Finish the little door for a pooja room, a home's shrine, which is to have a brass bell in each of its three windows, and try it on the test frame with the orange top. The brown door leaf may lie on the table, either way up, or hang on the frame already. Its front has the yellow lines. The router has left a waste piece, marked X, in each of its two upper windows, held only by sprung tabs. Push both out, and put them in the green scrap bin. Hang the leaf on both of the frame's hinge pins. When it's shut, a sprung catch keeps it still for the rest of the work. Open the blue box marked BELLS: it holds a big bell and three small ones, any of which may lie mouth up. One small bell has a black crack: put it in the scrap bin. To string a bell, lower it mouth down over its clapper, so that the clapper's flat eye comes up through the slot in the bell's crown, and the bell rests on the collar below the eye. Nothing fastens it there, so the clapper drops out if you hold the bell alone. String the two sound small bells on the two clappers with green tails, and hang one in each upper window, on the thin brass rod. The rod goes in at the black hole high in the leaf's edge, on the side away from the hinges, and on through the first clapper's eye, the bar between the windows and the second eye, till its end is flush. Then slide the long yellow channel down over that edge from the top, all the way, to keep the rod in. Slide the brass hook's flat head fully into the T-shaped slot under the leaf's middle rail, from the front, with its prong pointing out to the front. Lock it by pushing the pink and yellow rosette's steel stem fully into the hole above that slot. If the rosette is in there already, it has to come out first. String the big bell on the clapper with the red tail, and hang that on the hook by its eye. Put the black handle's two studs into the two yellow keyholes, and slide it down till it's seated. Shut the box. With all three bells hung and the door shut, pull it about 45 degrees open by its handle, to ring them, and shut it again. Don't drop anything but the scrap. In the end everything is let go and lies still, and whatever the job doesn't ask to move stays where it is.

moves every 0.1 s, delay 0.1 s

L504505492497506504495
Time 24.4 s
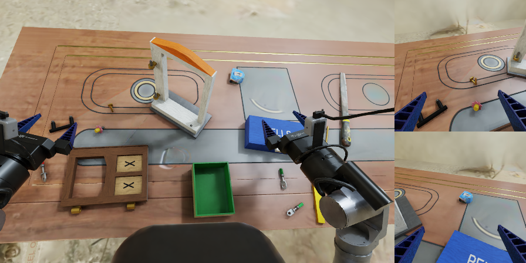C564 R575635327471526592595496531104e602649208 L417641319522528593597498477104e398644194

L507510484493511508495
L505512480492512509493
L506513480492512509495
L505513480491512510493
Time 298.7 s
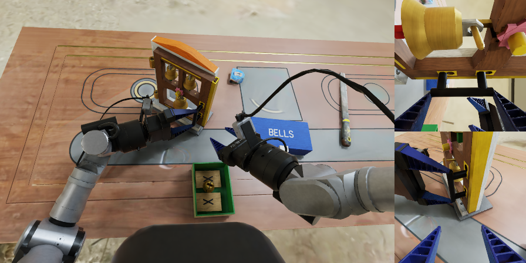C564 R531645315447550568579501561058e591548248 L514651329591501541501400501088e428655242

L502500499
L502500499
L502500499
L502500499
L502500499
L502500499
L502500499
L502500499
L502500499
L502500499
L502500499500500500516
L502500499500500500516
L502499498500501500511
L503499497
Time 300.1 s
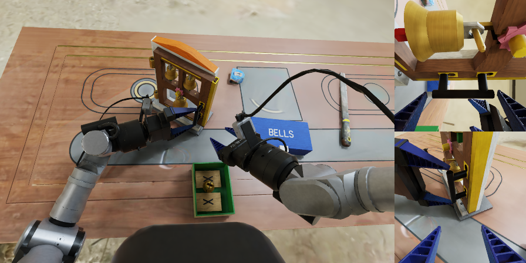C564 R531645315447550568579501561058e591548248 L514651330591502542501400501102e427656242

L503499497
L503499497
L503498497
L489497491
L477497485
L473498486
L486498490
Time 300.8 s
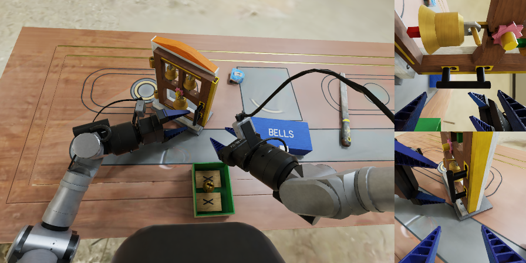C564 R531645315447550568579501561058e591548248 L508651327591502541502400501102e424656239

L489497492
L489497491
L487498492
L491498492
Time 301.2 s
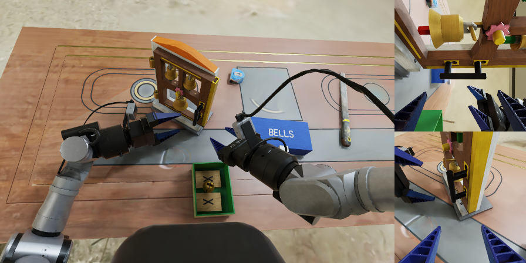C564 R531645315447550568579501561058e591548248 L502651325591502541502400501102e421656236

L493497493
L494497494
L495498494
L495498494
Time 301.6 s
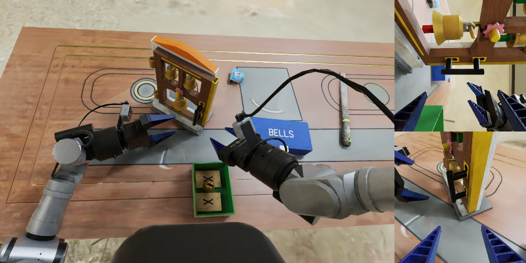C564 R531645315447550568579501561058e591548248 L498651323591502541502400501102e418656233

L495497494
L496497496
L499498496
L501498497
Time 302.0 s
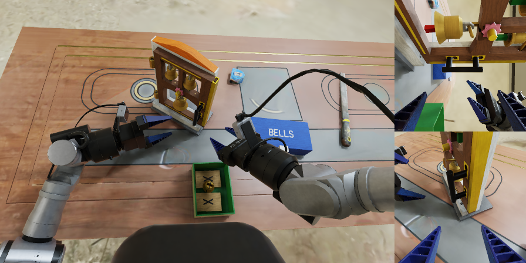C564 R531645315447550568579501561058e591548248 L496651322591502541502400501102e417656232

L501498497
L502498497
L502498497
L502498497
L502498497
L502498497
L501498498
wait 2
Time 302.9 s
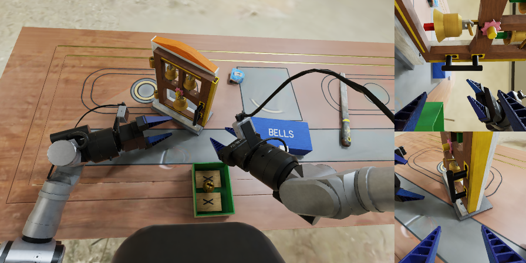C564 R531645315447550568579501561058e591548248 L496651321591502541501400501102e417656232

hold
hold
hold
hold
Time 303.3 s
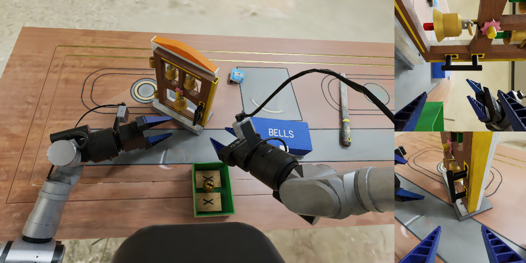C564 R531645315447550568579501561058e591548248 L496651321591502541501400501102e417656232

hold
hold
hold
hold
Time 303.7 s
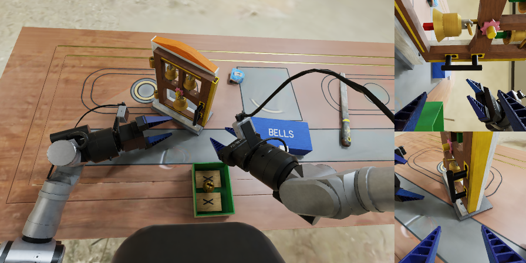C564 R531645315447550568579501561058e591548248 L496651321591502541501400501102e417656232

hold
hold
hold
hold
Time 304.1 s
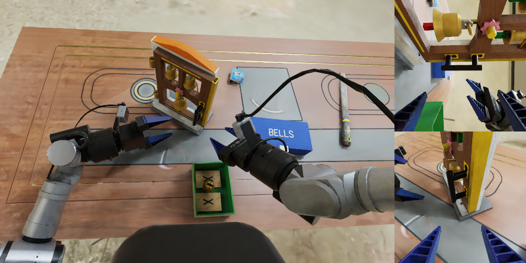C564 R531645315447550568579501561058e591548248 L496650321591502541501400501102e417656232

done
